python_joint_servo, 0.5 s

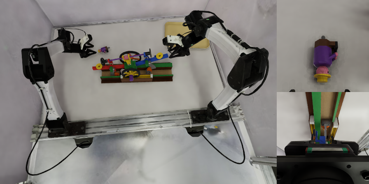R joints 17 99 86 -63 -35 -67, 320 -202 194, 2 61 -79, -100 3 0, 38. L joints -3 133 91 -21 50 57, 500 253 48, 26 -78 -57, -95 -31 0, 52. Camera -145 5 885, 36 -2 -93, -9 -100 -2
right.servo_j([0.296, 1.723, 1.507, -1.106, -0.615, -1.170])
right.gripper.move(0.038)
left.servo_j([-0.044, 2.327, 1.594, -0.370, 0.881, 0.992])
left.gripper.move(0.052)

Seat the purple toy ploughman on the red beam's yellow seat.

right.servo_j([0.343, 1.765, 1.457, -0.983, -0.585, -1.103])
right.gripper.move(0.039)
left.servo_j([-0.113, 2.403, 1.637, -0.282, 0.844, 0.914])
